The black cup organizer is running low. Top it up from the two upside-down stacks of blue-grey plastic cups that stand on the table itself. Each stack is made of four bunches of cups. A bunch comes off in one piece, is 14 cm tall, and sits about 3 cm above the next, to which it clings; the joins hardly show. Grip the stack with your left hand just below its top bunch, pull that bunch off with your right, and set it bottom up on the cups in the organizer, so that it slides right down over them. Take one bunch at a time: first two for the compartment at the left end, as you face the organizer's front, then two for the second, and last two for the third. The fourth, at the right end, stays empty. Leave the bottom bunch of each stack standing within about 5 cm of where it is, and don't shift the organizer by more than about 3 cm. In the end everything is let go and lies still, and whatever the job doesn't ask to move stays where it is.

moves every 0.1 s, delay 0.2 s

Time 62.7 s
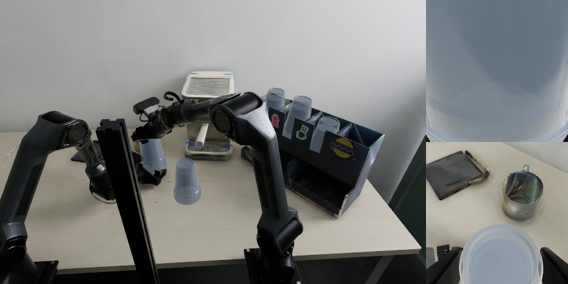C534 R444625446450565557575499566063 L445661446544532584588500453089

R534398486506504507490 L495511496496500501490
R555432479502507503490
R567452477500509501490
R574465477499511501490
R579471477500513501490
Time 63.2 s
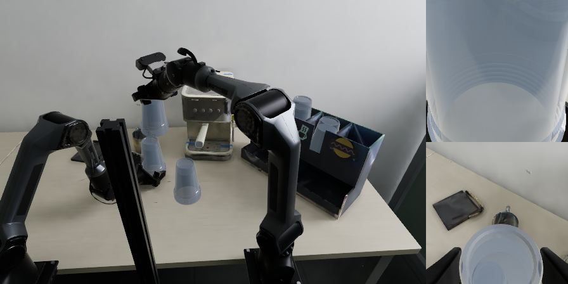C534 R454588443449558564578500562063 L443665446543536583589500454089

R580476478501515501490
R581479479501516501490
R582481480501517500490
R583483481501519500490
R583485481501521500490
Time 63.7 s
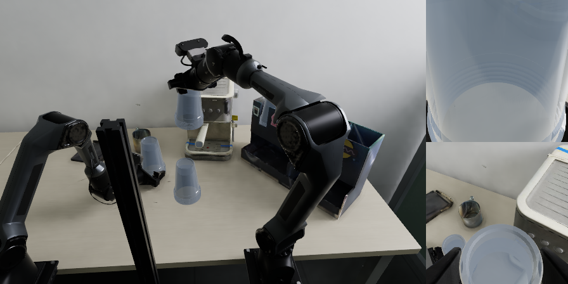C534 R485577435461557573589501546063 L443665446543536583589500454089

R584487482502523501490
R584489483502525500490
R584490483501526500490
R584491484501528500490
R585492485501529500490
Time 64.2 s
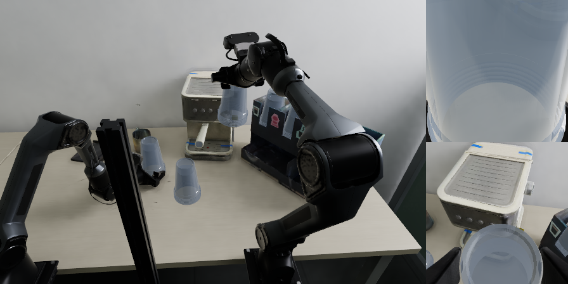C534 R519571429486554583599500517063 L443665446543536583589500454089

R585494487502529500490
R585494488502530500490
R584495491502529500490
R583494494502528499490
R580494503503524499490
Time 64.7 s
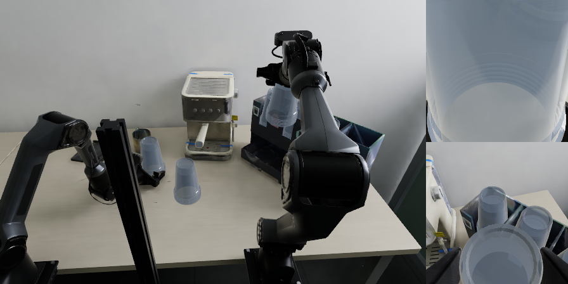C534 R554570424520553582597500476063 L443665446543536583589500454089

R577493510504521498490
R560493514504514498490
R543493516503509498490
R523492511503504498490
R511491506503502499490
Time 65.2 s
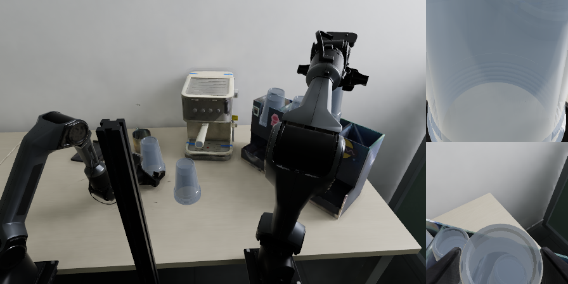C534 R584571427545553572585500447063 L443665446543536583589500454089

R506490501502501499490
R504490500
R503491500
R503494499
R502495499
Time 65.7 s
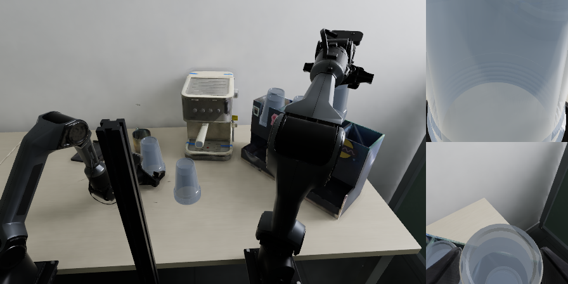C534 R588570429547552572584500445063 L443665446543536583589500454089

R501498499
hold
hold
hold
R498505497 L501500500500500500514
